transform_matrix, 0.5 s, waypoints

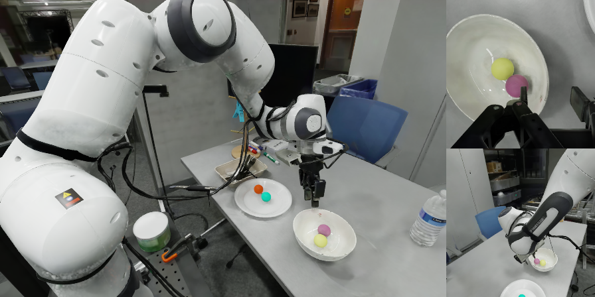R 608 -1 107, -15 -29 -95, 43 84 -32, 52. Camera 92 -327 641, 44 75 -50, 85 -53 -6
matrix: -0.890 0.430 -0.149 0.608 0.455 0.843 -0.287 -0.001 0.002 -0.323 -0.946 0.107; gripper: 0.052

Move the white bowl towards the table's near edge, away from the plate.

matrix: -0.892 0.430 -0.141 0.606 0.452 0.847 -0.280 -0.012 -0.001 -0.314 -0.950 0.065
